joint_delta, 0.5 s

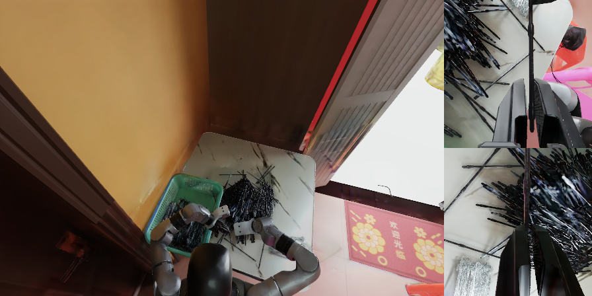R joints 82 -128 -88 -26 32 29 44, 264 -136 165, 27 26 -93, 93 18 32, 3. L joints -79 37 -52 7 -77 69 -30, 249 -53 162, -18 -71 -68, -85 -23 47, 6. Camera -56 -18 1102, 64 0 -77, 2 -100 1

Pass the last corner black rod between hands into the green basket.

R500500500500500501496513 L499499500502497503499494
